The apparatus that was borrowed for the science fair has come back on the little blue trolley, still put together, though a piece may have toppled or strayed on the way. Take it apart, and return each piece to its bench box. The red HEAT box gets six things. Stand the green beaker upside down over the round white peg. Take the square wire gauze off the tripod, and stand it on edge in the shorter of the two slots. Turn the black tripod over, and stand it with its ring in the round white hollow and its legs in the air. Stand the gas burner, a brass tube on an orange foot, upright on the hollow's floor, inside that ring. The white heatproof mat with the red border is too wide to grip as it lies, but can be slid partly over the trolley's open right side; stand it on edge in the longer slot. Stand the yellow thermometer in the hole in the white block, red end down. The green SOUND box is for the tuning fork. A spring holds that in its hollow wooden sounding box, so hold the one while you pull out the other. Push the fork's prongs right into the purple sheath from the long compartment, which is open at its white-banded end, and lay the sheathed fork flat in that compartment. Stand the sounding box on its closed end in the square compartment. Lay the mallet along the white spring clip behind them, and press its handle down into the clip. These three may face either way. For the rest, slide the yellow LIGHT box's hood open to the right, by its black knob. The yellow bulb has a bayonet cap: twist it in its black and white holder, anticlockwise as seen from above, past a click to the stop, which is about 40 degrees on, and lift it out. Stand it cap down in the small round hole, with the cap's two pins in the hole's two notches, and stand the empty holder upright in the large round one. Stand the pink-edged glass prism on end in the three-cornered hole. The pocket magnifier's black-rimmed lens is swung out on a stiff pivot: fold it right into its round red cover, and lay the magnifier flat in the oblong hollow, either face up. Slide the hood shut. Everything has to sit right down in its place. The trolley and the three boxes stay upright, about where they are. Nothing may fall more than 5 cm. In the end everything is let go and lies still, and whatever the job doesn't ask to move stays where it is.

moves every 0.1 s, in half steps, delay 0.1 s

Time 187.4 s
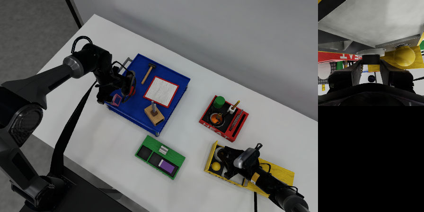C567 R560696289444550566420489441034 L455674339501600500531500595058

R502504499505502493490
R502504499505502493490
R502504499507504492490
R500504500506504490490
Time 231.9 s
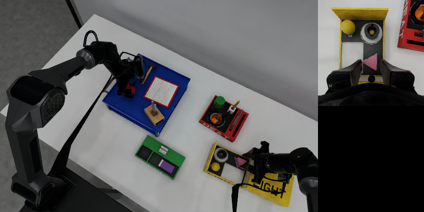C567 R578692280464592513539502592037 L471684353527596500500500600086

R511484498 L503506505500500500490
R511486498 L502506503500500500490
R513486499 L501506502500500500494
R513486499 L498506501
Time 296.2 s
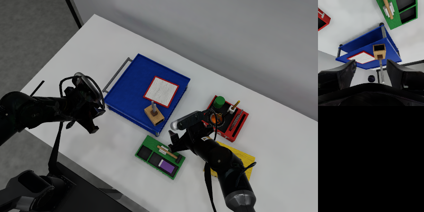C567 R515661302466574558412495453061 L453642311540584538441493580017

R456526535508492498500 L459486505499476498500
R451530540508490498500 L456486507498472497500
R447538547508490498500 L448484510498468497500
R461528532505492497500 L461486504501476497500
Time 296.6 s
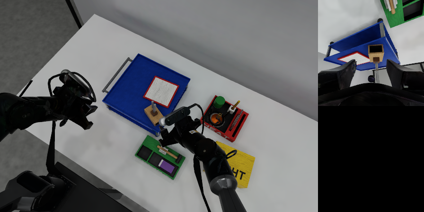C567 R507668308463573558414498448061 L447641313536583542430494571017

R465526527505494497500 L453486507501470497500
R462526527506494499500 L441484509498462497500
R472516523506496499500 L427482514497454495500
R484506512 L424480516497450495500
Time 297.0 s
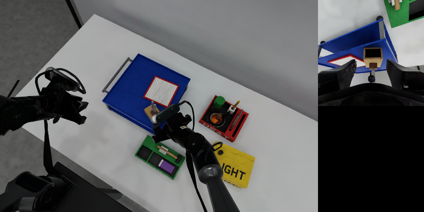C567 R501675313462573557417499445061 L440639315530583547418497557017

R491494505 L430478522497452495500
R495488503 L438476525498456497500
R495488503 L448478521498464497500
R495488503 L458486520499472498500
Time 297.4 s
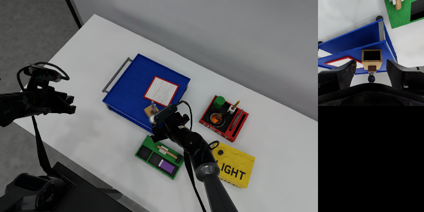C567 R500676313462572557417500444061 L430637318519583552406500535017

R495490503 L467492519497478499500
R497490502 L472492519496482500500
R498492501 L475492517497484499500
R498494501 L476492514498486501500
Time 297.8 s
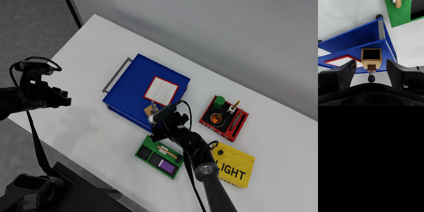C567 R500676314462572558417500444061 L425637321515584552403502524017

R498494501 L478492513498488501500
R500494500 L479492512498488501500
R500496500 L479492512498488501500
L483492507498490501500
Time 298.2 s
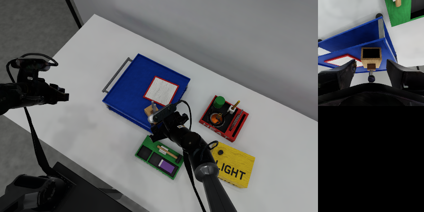C567 R500675314462572558417501444061 L423637323512585552402503518017

L489492504498494501500
L492492502
L491492501
L491492501
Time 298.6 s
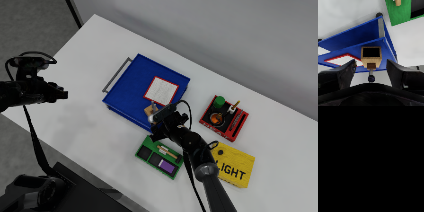C567 R500675314461572558417501444061 L422637324511585551401503516017

L494492501
L496494500
L496496500
hold
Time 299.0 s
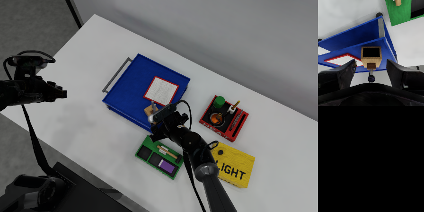C567 R500675314461572558417501444061 L421636324510585551401503515017

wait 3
R495512507
R490520515
R488524519
R488528516
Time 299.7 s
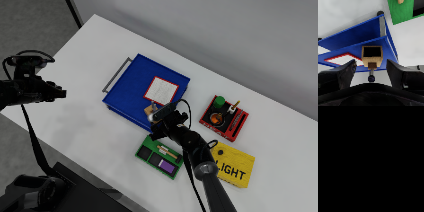C567 R499676315462571559417501444061 L421636324510585551401503515017

R492522509
R492520509
R492518509
R492520509
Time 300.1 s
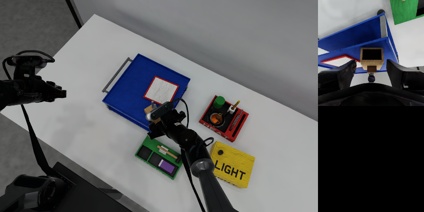C567 R497678317461571559417501444061 L421636324510585551401503515017

R493524511
R493522508
R496516505
R497512502
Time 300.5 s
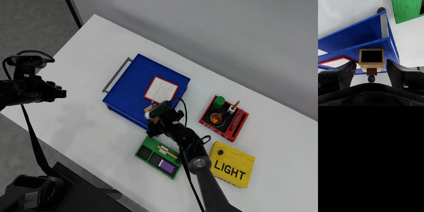C567 R496680319461571559417501444061 L421636324510585551401503515017

R498510501497498499493
R498510501497498499493
R499512498
R498512497
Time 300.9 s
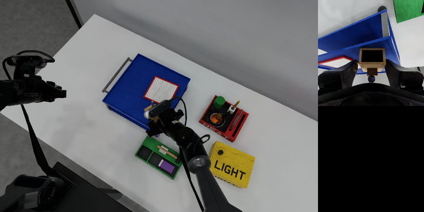C567 R496680319461571559417501444055 L421636324510585551401503515017

R498508497
hold
R500500500500500500460
R500498500500500500460
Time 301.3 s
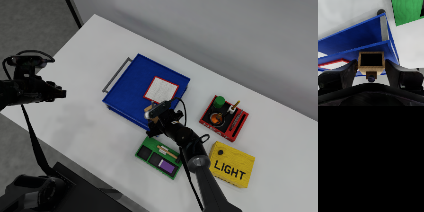C567 R496681319461572558417501444049 L421636324510585551401503515017

R500498500500500500460
R500498500500500500460
R500498500502500499460
hold
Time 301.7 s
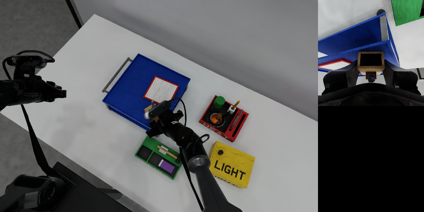C567 R496681319461572558417501444043 L421636324510585551401503515017

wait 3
R500474496
R501448490501498497490
R520446479505502485490
R537454469509506472490
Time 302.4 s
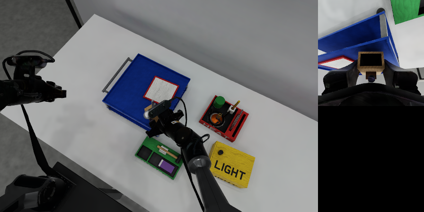C567 R496678318462572558418502443043 L421636324510585551401503515017

R549478465514506464490 L530508496494502490505
R555494468517504462490 L560516493488504479505
R537498481515500475490 L554516494489502481500
R536496486515498478490 L566518490484502477500
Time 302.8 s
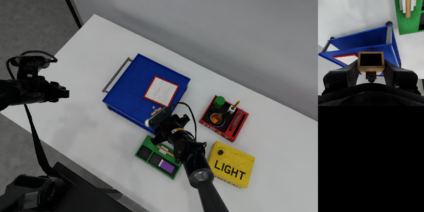C567 R503675312477575562419521445043 L425637323514586549401507515021

R540494486516498479490 L575518486480502474500
R541494488516498479490 L577518485479504473500
R530470515526500485490 L583518484477504472500
R520446542535504493490 L588516481476504470500
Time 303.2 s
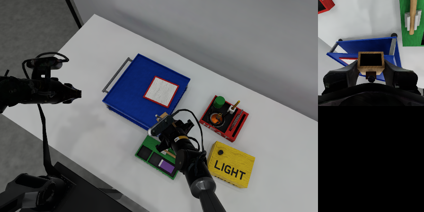C567 R508677308483573566423532445043 L435640322526588541403521516021

R513434550538504498490 L582514482478502474500
R517444529536498495490 L583512479476502475500
R523458508534492492490 L586510477473502474500
R523472496528490488490 L580508479474500476500
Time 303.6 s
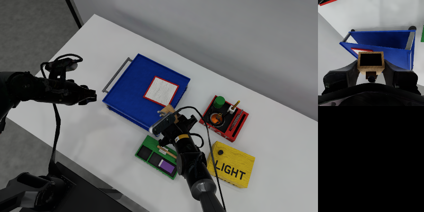C567 R511671313487561578425545452043 L448642319538587530408536514021

R529474495526490489490 L584508477473500477500
R531470498527488491490 L587506475470500476500
R528470500527486491490 L579506477474500478500
R523466500529484497490 L580504474471500478500
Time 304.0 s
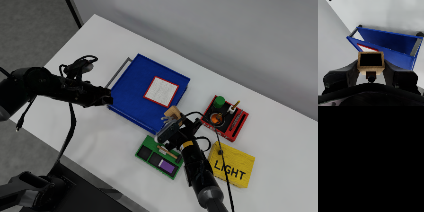C567 R516669312486552584431556453043 L461643317549585518413548507021

R519464501531482501490 L586504473469500479500
R516464500527484503490 L579502477470500480500
R515466498526482505490 L582504473468500481500
R518470494526480508490 L586504473466500481500
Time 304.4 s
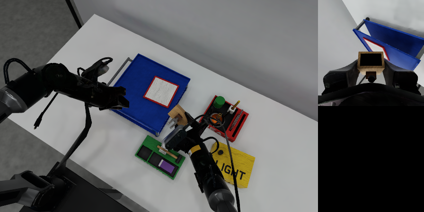C567 R519666311478541589437563456043 L473644314558581506419558499021

R518474494521480509490 L579504473469500483500
R519482489518478511490 L581502472468500484500
R521490485517476513490 L586502473468498484500
R520496483515478514490 L578504475469498486500
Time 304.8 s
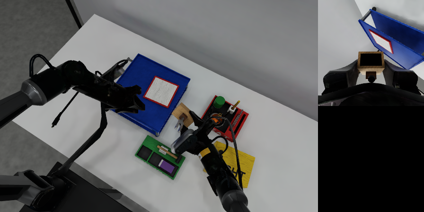C567 R523662311467529590439566457043 L486645311565576494424564488021

R518498480511480515490 L580506474466498485500
R517498478509482516490 L584506474464498486500
R516498479506484515490 L579506473467498487500
R510500485504488511490 L576506472468498489500
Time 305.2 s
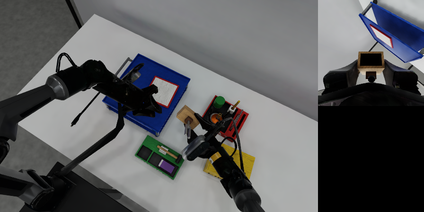C567 R527661308457520588439566455043 L499646309570569483429566476021

R504502491500494507490 L570508473469498490500
R500502496499496505490 L565506476472498491500
L554506478474500492500
L537502481483500494500
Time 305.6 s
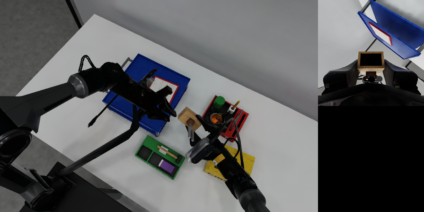C567 R527661307453518586439564453043 L510648306574563475433565465021

L531502482485500495500
L528502484486500496500
L528502484486502496500
L526502485487502498500
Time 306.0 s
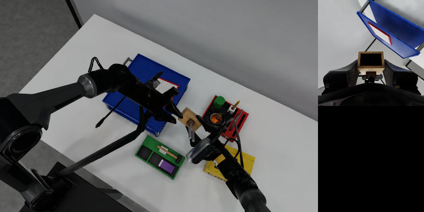C567 R527662307452518586439563453043 L514649305575560472435564460021

L523502484487502498500
L522500482489500497500
L522500482488500495500
L519500484489502497500
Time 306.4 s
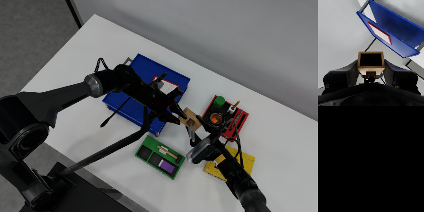C567 R527662307452518586438563453043 L517650305576558470435563457021

L514500487492502498500
L509498488
L506498487
L505496485
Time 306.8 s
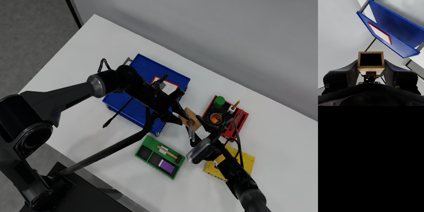C567 R527662307452518586438563453043 L518650305576557469436562455021

L505496485
L503498489
L501500495
hold
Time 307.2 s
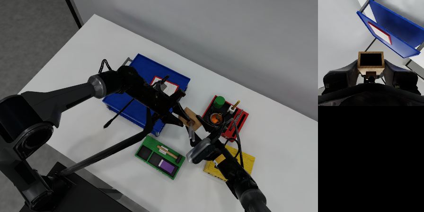C567 R527662307452518586438563453043 L519650303576556467436562455021

hold
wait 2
L510512494504498500500
L518522492506498499500
L521530492507496500500
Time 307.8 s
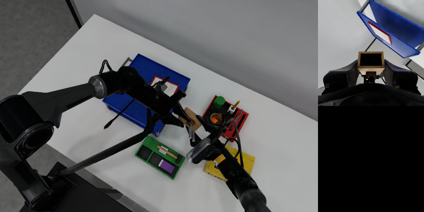C567 R527661307452518586438563453043 L520650302577555467436562455021

L517532497507496500500
L517524502507496500500
L515516503506498499500
L516512504
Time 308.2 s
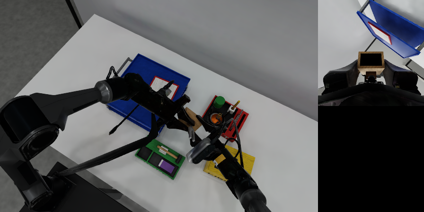C567 R527661307452518586438563453043 L523654300577556469436563456021

L516508504
L516504507506498499500
L509500504503498498500
L503498501500498500500
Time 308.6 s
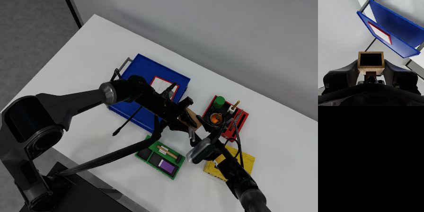C567 R527661307452518586438563453043 L525655300577556468436563456021

hold
hold
hold
hold
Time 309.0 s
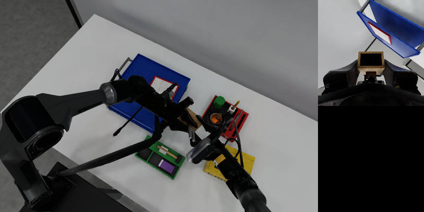C567 R527661307452518586438563453043 L526655300577555468436563455021

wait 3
L501500502502500499478
L501500502502500499478
L501500502502500499493
L500500500500500500493
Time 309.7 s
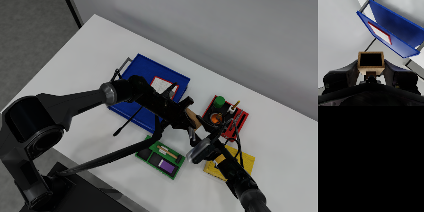C567 R527662307452518586439563453043 L526655300577555469437563455007

L500500500500500500494
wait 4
R502504503 L500496496
R503510505 L501492490
R504512507497502499490 L501490486499502498494
R503514510 L501486481
R504514507 L500484479
R505518509 L499482475496506498494
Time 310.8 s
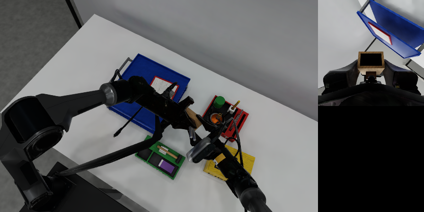C567 R528662308452517586438563453043 L526655300578556471437564455007

R507524508495504499490 L500478468496508498494
R507524508495504499490 L499478466494508497494
R507526508494504497490 L499476463494508497494
R508524509494504497490 L500476468494508497494
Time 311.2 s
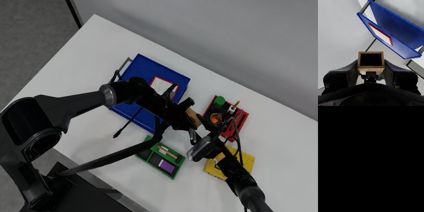C567 R528663309452518586438563453043 L526654298577556470437564456007

R505518509 L499482478496504498494
R503512505 L498488485
R502508503 L498490489
R501506502 L498492492
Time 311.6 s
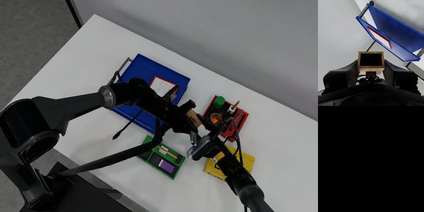C567 R529665309453519586438562452043 L526652296577555468436564457007

R501506502 L498492492
R501506502 L498492492
R501506502 L498492492
R500504500 L499494494
L500498496
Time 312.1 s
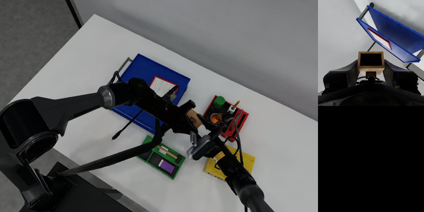C567 R529666310454520587438562452043 L526652295577554467437564457007

L499500498
hold
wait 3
L472492512510500501494
L444484519523502503494
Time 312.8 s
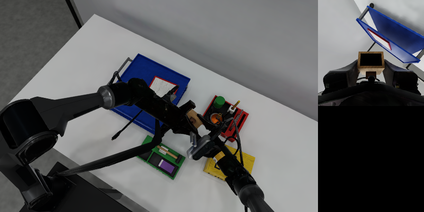C567 R529666310454520587438562453043 L526651295577554467436564457007

L451488519521502504494
L442490527526504505494
L429494530530504508494
L421494527533504509494
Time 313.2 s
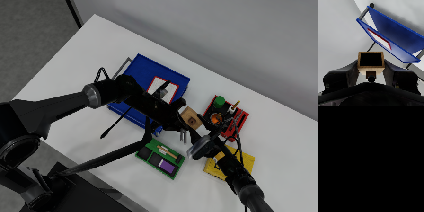C567 R529666310454520587438562453043 L517648297576559472435567465007

R491494501494506506490 L415494529534504510494
R485486502489510513490 L414496531534504510494
R479482500487514517490 L416498530532504511494
R478476499484516521490 L416500530533504513494
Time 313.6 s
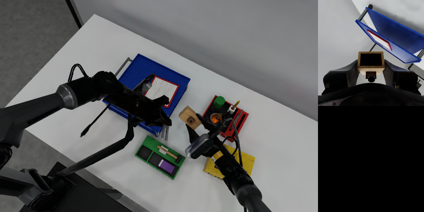C567 R528666310457522587435559453043 L504646300573566481431569478007

R479474496483518522490 L413500530534502515494
R481476495483518522490 L419502528534502515494
R484480493484518523490 L418502529532502516494
R486482492482520524490 L415504533533502518494
